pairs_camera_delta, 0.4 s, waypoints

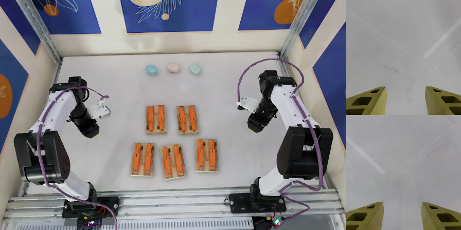R 328 38 953, 1 52 86, 63 -67 39, 36. L -324 61 958, 1 53 85, 64 64 -42, 35. Camera 954, -2 -51 -86

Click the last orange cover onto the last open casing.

R: grip=+1 | L: position x=+0 y=-1 z=-2 rotation rx=+0.5 ry=+0.0 rz=+0.0 grip=+1
